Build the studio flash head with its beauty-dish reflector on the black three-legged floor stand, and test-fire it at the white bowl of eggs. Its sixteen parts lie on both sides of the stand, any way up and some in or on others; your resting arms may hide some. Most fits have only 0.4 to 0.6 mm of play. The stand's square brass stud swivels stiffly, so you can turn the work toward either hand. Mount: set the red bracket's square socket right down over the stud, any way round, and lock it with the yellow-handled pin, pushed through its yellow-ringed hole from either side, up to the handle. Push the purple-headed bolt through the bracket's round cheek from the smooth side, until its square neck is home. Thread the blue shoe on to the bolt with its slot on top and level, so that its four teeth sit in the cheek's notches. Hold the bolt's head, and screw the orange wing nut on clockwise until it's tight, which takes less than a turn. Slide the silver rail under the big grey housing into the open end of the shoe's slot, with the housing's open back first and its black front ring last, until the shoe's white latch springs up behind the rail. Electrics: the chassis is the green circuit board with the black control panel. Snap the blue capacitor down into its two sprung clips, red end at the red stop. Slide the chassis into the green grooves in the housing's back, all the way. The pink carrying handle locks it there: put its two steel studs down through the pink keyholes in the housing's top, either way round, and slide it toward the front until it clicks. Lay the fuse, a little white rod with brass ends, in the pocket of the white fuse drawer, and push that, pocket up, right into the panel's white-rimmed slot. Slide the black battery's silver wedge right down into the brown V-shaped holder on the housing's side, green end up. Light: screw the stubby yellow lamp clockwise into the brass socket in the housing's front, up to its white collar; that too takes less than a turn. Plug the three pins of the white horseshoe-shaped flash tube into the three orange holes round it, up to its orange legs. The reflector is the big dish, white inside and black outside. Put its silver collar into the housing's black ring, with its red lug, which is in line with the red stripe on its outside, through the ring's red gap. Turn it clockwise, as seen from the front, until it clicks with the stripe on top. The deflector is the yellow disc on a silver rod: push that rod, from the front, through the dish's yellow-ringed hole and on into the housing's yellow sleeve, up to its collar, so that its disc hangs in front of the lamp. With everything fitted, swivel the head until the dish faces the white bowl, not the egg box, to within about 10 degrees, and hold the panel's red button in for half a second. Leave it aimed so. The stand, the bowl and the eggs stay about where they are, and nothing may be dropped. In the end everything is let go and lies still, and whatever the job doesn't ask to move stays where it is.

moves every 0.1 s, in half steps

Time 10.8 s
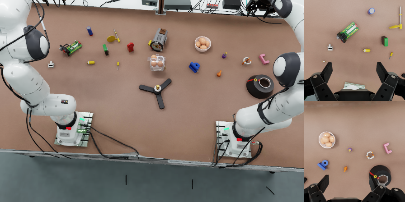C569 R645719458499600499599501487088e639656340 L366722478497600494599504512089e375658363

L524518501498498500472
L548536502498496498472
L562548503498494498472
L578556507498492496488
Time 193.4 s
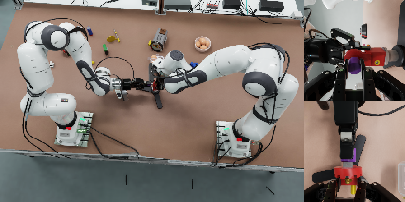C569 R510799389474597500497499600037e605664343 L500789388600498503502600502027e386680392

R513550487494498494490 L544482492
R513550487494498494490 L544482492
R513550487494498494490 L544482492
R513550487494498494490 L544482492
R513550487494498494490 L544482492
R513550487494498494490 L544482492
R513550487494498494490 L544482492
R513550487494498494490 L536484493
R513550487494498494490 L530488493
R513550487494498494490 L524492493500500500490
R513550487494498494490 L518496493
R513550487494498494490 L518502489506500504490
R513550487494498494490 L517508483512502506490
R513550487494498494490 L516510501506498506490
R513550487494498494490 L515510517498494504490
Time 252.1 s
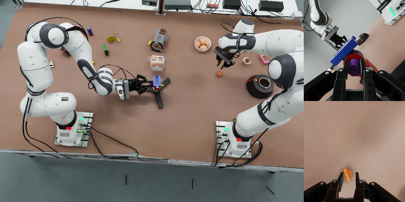C569 R619797425490598484435506575030e635657341 L504788388600496505506572431027e382686397

R543516486524464489500 L484530499496498510490
R535514485522468491500 L484530499496498510490
R527512483520472491500 L484530499496498510490
R521512481518474493500 L484530499496498510490
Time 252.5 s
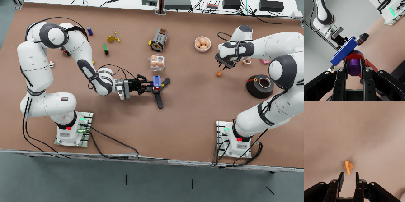C569 R623801426498600494422502563030e635657341 L504788388600496505506572431027e382686397

R515510479514480493500 L484530499496498510490
R509508478510484496500 L484530499496498510490
R507506480508490498500 L484530499496498510490
R507506482504494500500 L484530499496498510490
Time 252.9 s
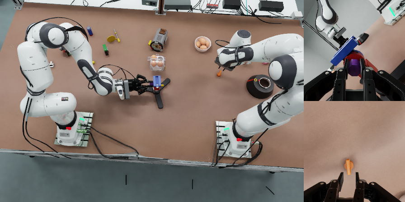C569 R624804425500600499417501556030e635657341 L504788388600496505506572431027e382686397

R507508482 L484530499496498510490
R509510484 L484530499496498510490
R507510486 L484530499496498510490
R507510486 L484530499496498510490
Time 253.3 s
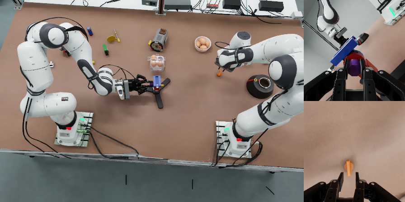C569 R623805425500600500416500554030e635657341 L504788388600496505506572431027e382686397

R508508488 L484530499496498510490
R508506488 L484530499496498510490
R508506488 L484530499496498510490
R508504488 L484530499496498510490
R508504488 L484530499496498510490
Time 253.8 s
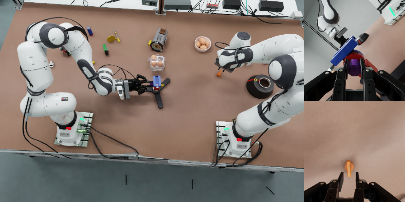C569 R624805424500600500416500554030e635657341 L504788388600496505506572431027e382686397

R508504490 L484530499496498510490
R508502494 L484530499496498510490
R508500498 L484530499496498510490
R506498500 L484530499496498510490
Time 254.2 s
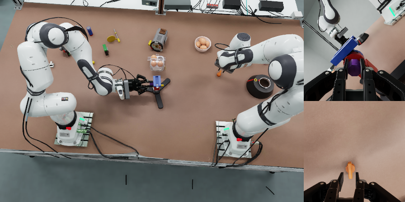C569 R624806423500600500416500554030e635657341 L504788388600496505506572431027e382686397

R506496500 L484530499496498510490
R504496500 L484530499496498510490
R504496500 L484530499496498510490
L484530499496498510490
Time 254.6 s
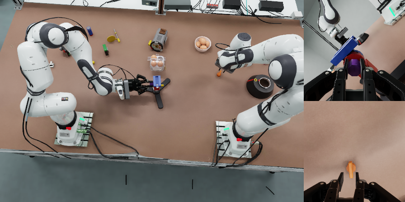C569 R625806423500600500417500555030e635657341 L504788388600496505506572431027e382686397

L484530499496498510490
L484530499496498510490
L484530497496498510490
L484530499496498510490
L484530499496498510490
L484530497496498510490
L484530499496498510490
L484530499496498510490
L484530497496498510490
L484530497496498510490
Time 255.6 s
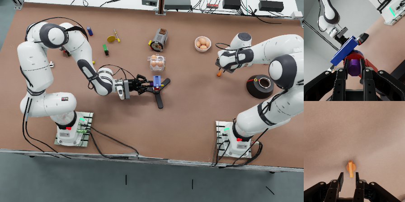C569 R625806423500600500417500555030e635657341 L504788388600496505506572431027e382686397

L484530497496498510490
L484530497496498510490
L484530497496498510490
R500518498500498498500 L484530497496498510490
R498534500500494498500 L484530497496498510490
R498532502500494498500 L484530497496498510490
R498542506500492498500 L484530497496498510490
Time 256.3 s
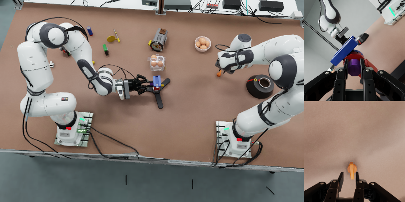C569 R625807422500600500416500555030e635657341 L504788388600496505506572431027e382686397

R498550510500490498500 L484530497496498510490
R498554512500488498500 L484530497496498510490
R498548512498490498500 L484530497496498510490
R498546512498492498500 L484530497496498510490
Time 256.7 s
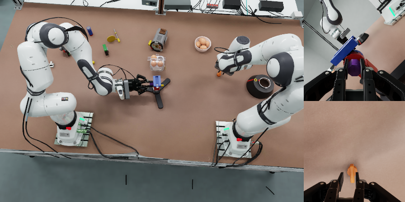C569 R625811422501600500415501552030e634658344 L504788388600496505506572431027e382686397

R496540512500492498500 L484530497496498510490
R497538516500490498500 L484530497496498510490
R497540516500490498500 L484530497496498510490
R497542514500490498500 L484530497496498510490
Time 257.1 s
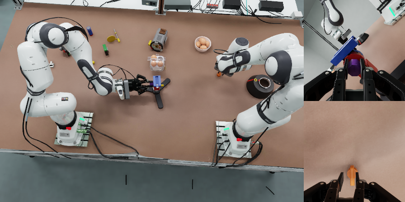C569 R625813422501600500414501551030e634659346 L504788388600496505506572431027e382686397

R497540514500492498500 L484530497496498510490
R497534514498492498500 L484530497496498510490
R497528514498494498500 L484530497496498510490
R495524516 L484530497496498510490
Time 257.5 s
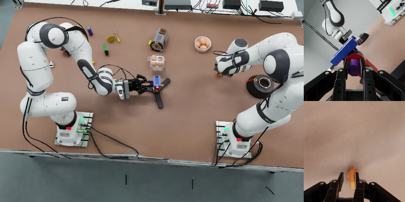C569 R625816421502600500413501550030e633659348 L504788388600496505506572431027e382686397

R495520518 L484530497496498510490
R495520518 L484530497496498510490
R495520518 L484530497496498510490
R497518514 L484530497496498510490
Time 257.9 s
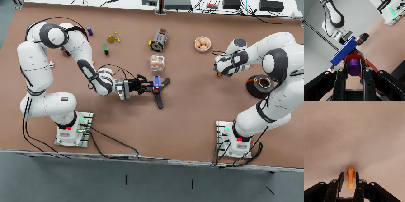C569 R625817423502600500412502548030e633660350 L504788388600496505506572431027e382686397

R498512510 L484530497496498510490
R500506504 L484530497496498510490
L484530497496498510490
R502494498 L484530497496498510490
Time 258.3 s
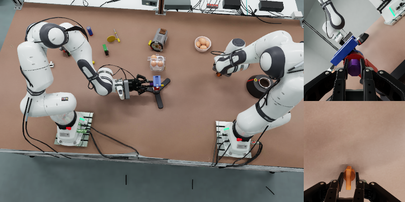C569 R624819424502600500412502548030e632662353 L504788388600496505506572431027e382686397

R502492496 L484530497496498510490
R502492496 L484530497496498510490
R502492496 L484530497496498510490
R502492496 L484530497496498510490
R500492496 L484530497496498510490
R500492496 L484530497496498510490
R500492496 L484530497496498510490
R500494494 L484530497496498510490
R500496494 L484530497496498510490
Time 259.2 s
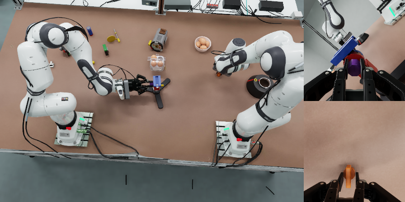C569 R624818425502600500412502548030e632661353 L504788388600496505506572431027e382686397

R500498492 L484530497496498510490
R502500490 L484530497496498510490
R502500492 L484530497496498510490
R502500494 L484530497496498510490
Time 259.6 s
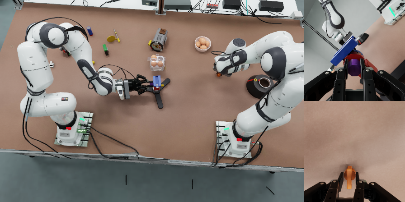C569 R625818424502600500412502548030e632661352 L504788388600496505506572431027e382686397

L484530497496498510490
L484530497496498510490
R500500502500500500470 L484530497496498510490
R500500502500500500470 L484530497496498510490
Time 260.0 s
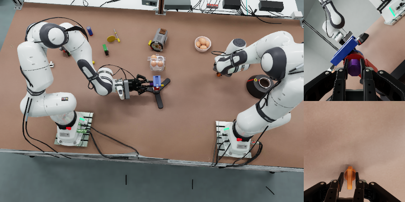C569 R625818423502600500412502548022e632661352 L504788388600496505506572431027e382686397

R500500502500500500470 L484530497496498510490
R500500502500500500487 L484530497496498510490
R500500500500500500490 L484530497496498510490
R500500500500500500490 L484530497496498510490
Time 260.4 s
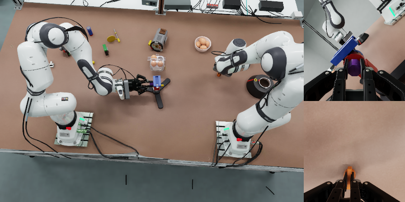C569 R625818423502600500412502548010e633661351 L504788388600496505506572431027e382686397

R500500500500500500490 L484530497496498510490
L484530497496498510490
L484530497496498510490
L484530497496498510490
L484530497496498510490
L484530497496498510490
L484530497496498510490
L484530497496498510490
L484530497496498510490
L484530497496498510490
L484530497496498510490
L484530497496498510490
L484530497496498510490
R500478500 L484530497496498510490
R500456500 L484530497496498510490
R496436500500510508490 L484530497496498510490
R492422498499520516490 L484530497496498510490
R480424493497530526490 L484530497496498510490
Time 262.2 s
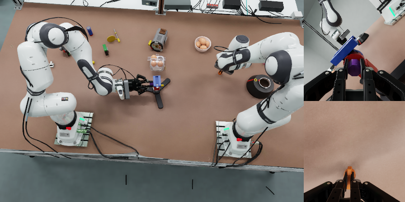C569 R624810424499600499415499552010e634658345 L504788388600496505506572431027e382686397

R469432487497536532490 L484530497496498510490
R457444480495540534490 L484530497496498510490
R447454476493540534490 L484530497496498510490
R435460471491540534490 L484530497496498510490
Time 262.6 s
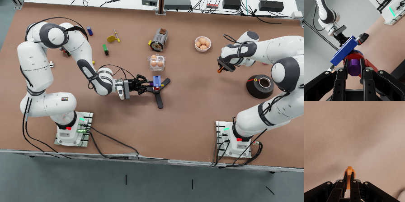C569 R619802421482598498427488568010e636655337 L504788388600496505506572431027e382686397

R427464471489540536490 L484530497496498510490
R417466469487540537490 L484530497496498510490
R411468468485540537490 L484530497496498510490
R403472466485538537490 L484530497496498510490
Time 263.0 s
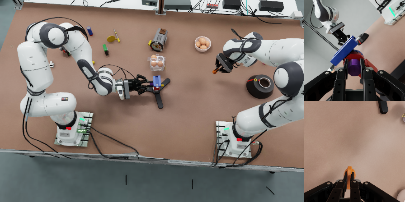C569 R609797417465593496444482581010e636654332 L504788388600496505506572431027e382686397

R398474464483538537490 L484530497496498510490
R423482473487528527490 L484530497496498510490
R423484475487528527490 L484530497496498510490
R417484475485530529490 L484530497496498510490
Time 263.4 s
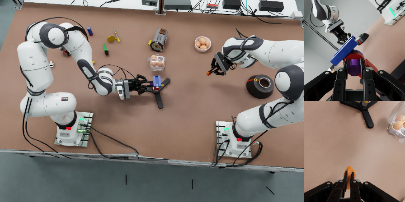C569 R597794412451587495458481589010e636654329 L504788388600496505506572431027e382686397

R427488479487526525490 L484530497496498510490
R421488477483526525490 L484530497496498510490
R415488473481528529490 L484530497496498510490
R425490479483524525490 L484530497496498510490
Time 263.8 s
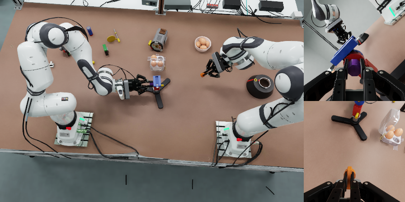C569 R587792408439579494470483594010e636654329 L504788388600496505506572431027e382686397

R421492477481524525490 L484530497496498510490
R415494477479526527490 L484530497496498510490
R427496483481522523490 L484530497496498510490
R423502481479522525490 L484530497496498510490
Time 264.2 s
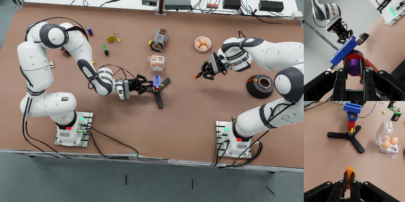C569 R576790403429570494480488597010e635654329 L504788388600496505506572431027e382686397

R417506479475524527490 L484530497496498510490
R429510485477520523490 L484530497496498510490
R425516483475520525490 L484530497496498510490
R417518485473520527490 L484530497496498510490
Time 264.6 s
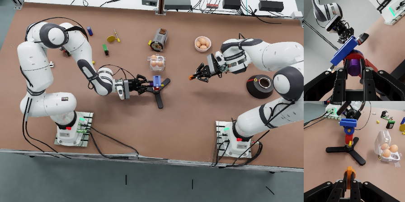C569 R566787399419559494490496599010e634654331 L504788388600496505506572431027e382686397

R432520491477518523490 L484530497496498510490
R425524489475516523490 L484530497496498510490
R417524487471518527490 L484530497496498510490
R434522495477514521490 L484530497496498510490
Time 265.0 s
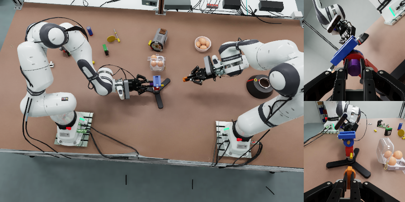C569 R555786395411546493496507600010e631655336 L504788388600496505506572431027e382686397

R430526495475514523490 L484530497496498510490
R422526499471514527490 L484530497496498510490
R408524500465516531490 L484530497496498510490
R404530500463514534490 L484530497496498510490
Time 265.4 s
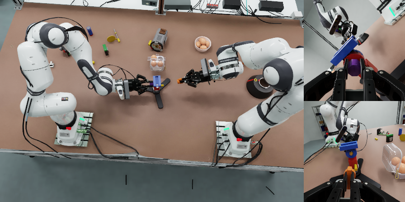C569 R545785391405531492499520598010e628658343 L504788388600496505506572431027e382686397

R406536502461512534490 L484530497496498510490
R410538506459510532490 L484530497496498510490
R420540511461510530490 L484530497496498508490
R426542513461510526490 L484530497496498510490
